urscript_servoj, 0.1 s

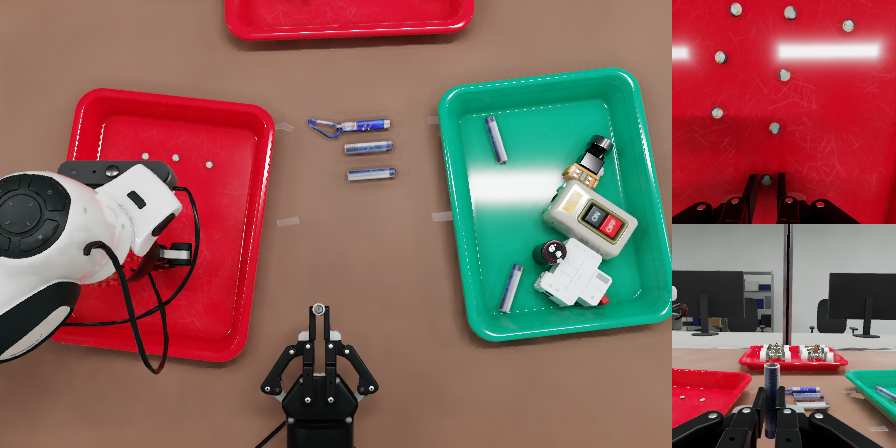R joints 71 48 17 -111 -101 82 156, 307 15 110, 100 -1 0, -1 -100 0, 13. L joints -18 21 -17 -139 14 157 -46, 382 230 18, -1 0 -100, -2 -100 0, 21. Camera 307 -18 865, 14 2 -99, -2 -100 -2
servoj([1.2307, 0.8390, 0.2927, -1.9366, -1.7615, 1.4233, 2.7215]) # right
rq_move(219) # right
servoj([-0.3057, 0.3723, -0.2978, -2.4237, 0.2416, 2.7472, -0.8039]) # left
rq_move(195) # left

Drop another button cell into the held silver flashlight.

rq_move(255) # right
servoj([-0.3029, 0.3659, -0.2976, -2.4270, 0.2400, 2.7459, -0.8016]) # left
rq_move(197) # left
